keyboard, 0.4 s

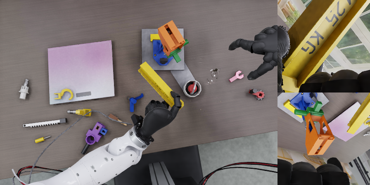R 291 777 150, -59 63 -50, 45 -26 -86, 73, tips -18 -97 203, -8 -192 200, -3 -123 118, 10 -123 107, 23 -120 99. L 98 949 62, 51 43 74, 23 -90 37, 33, tips -24 118 198, -23 162 196, -27 122 116, -12 121 111, 6 120 104. Camera 1167, 0 100 8, 100 0 0

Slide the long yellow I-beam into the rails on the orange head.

R> z2 L> d48 r22 i8 e4 l7 x33
